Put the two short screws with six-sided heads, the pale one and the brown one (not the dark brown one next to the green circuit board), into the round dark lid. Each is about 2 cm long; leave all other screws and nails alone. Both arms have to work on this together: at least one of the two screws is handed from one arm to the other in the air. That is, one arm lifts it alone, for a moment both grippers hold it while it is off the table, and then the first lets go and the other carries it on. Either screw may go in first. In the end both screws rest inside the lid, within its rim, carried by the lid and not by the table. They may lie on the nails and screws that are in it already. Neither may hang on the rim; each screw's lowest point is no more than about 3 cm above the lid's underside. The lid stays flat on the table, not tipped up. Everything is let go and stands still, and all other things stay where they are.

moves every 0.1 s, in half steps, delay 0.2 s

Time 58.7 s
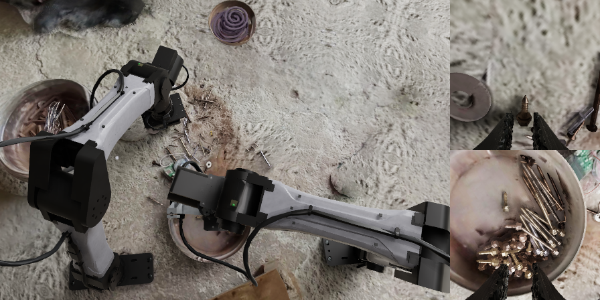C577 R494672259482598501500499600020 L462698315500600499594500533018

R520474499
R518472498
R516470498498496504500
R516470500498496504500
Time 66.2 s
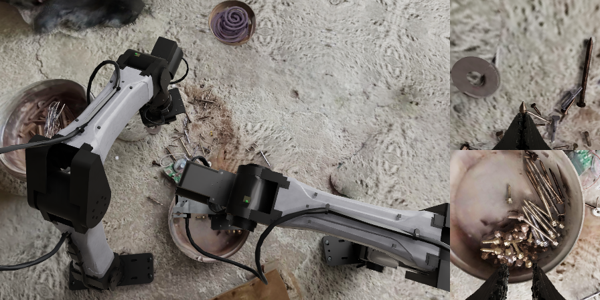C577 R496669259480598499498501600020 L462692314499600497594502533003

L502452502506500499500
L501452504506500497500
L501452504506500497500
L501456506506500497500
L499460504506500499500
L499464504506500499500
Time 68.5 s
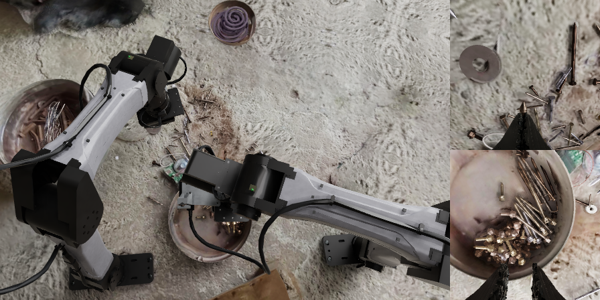C577 R499668264476597497499503600020 L464685312503600504597496524003

R488486547497482542500 L538476515541552481500
R486486547497480542500 L540474517543552479500
R486484547498480544500 L544472520543552479500
R486484547498480544500 L544472518543552479500
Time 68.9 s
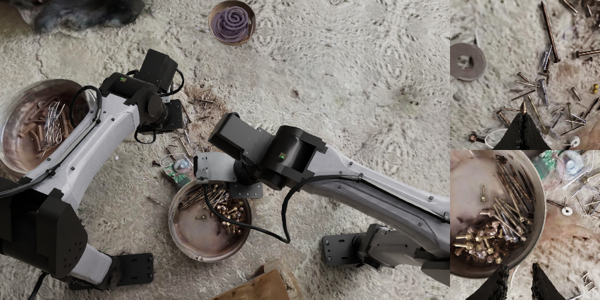C577 R501667274461592492495506600020 L467683309513598516599487502003

R486482545498480544500 L546470520545554480500
R484478544498480546500 L546468518545554480500
R486480543498478546500 L546466518545554478500
R488486543498478544500 L546464518547554478500
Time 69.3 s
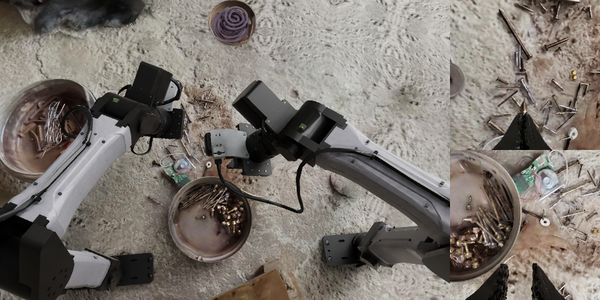C577 R502664284446583488490507599020 L471681308525593525595480478003

R488492543497478542500 L546462516547554478500
R486500543495478542500 L544460518547554478500
R486500545495480542500 L544458518547554476500
R486490549496480544500 L544458516549554476500
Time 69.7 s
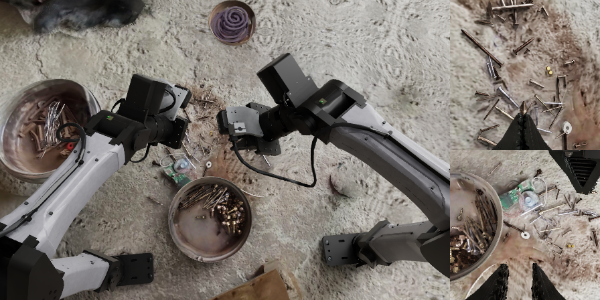C577 R504662292432572484484507598020 L476679306540587531585477453003

R485480551498480544500 L541458513549552476500
R485476555500480546500 L538454515549552476500
R487478551498480546500 L536450517551552476500
R490482545494482544500 L536450515550550474500
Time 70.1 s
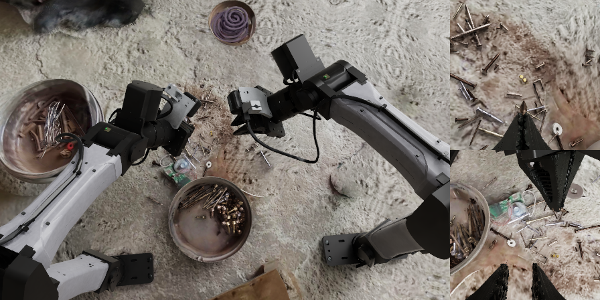C577 R504660302422559478477506597020 L481677304555578531569479431003

R491488525494484533500 L528458514541538479500
R479498505493486525500 L525458511539536481500
R469506492492488519500 L523460511539534481500
R463512491492490517500 L521464509537532483500
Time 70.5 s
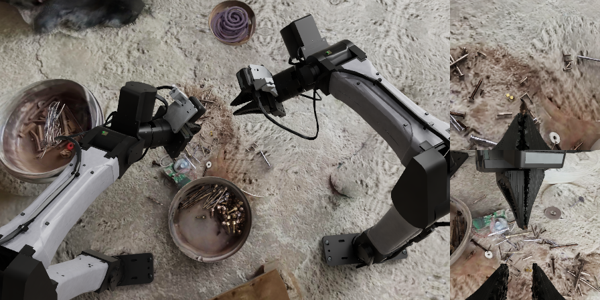C577 R504658310415546475472500596020 L485674304567569529553484417003

R466512496494492515500 L517468510532526484500
R465512491495494511500 L515470510528522485500
R467516490493494509500 L511474511526518487500
R469520488491496505500 L509478511524516489500
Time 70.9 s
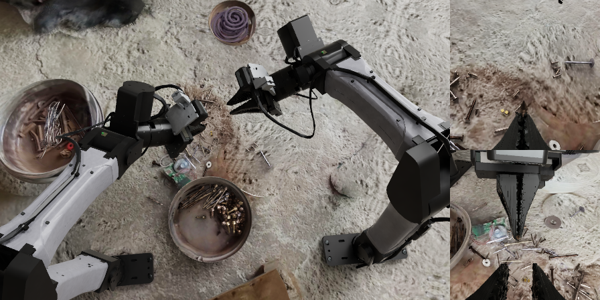C577 R501658310413542473470499595020 L488672304573562527542489410003

R474522487489496505500 L505482511521514491500
R476526485490496503500 L505482511519514490500
R476530485490496503500 L505484511519514490500
R478532483488496502500 L505486511517512490500
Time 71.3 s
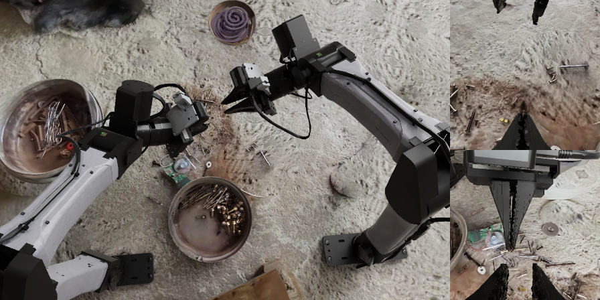C577 R498657310413540473469497595020 L489670303576560525537492407003

R480534483488498500500 L504488513517510490500
R484532486488498500500 L502490512515508492500
R488530486490498501500 L500492512513506494500
R489526489490496501500 L498494512511504493500
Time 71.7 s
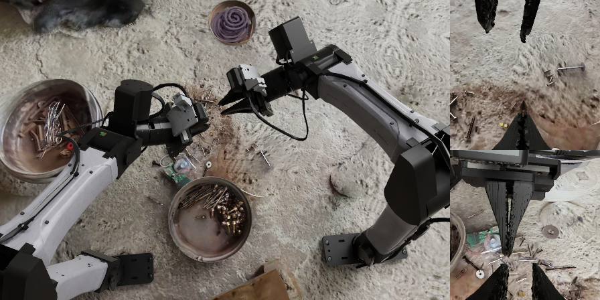C577 R497658309412540473470498595020 L490669303578558525534495406003

R490526487490496501500 L498494512511504493500
R490526487490496501500 L498494512511504493500
R490526487490496501500 L498494512511504493500
R490526487490496501500 L498494512511504493500
R490526487490496501500 L498494512511504493500
R490526487490496501500 L500494512511502495500
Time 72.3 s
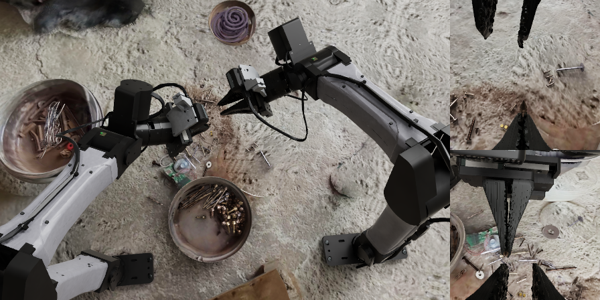C577 R497658309412540473470498595020 L489669303579557525533495406003

R492524487490496501500 L503496508506502497500
R493516491494498501500 L503498504
R496504498 L501502504
L501502504
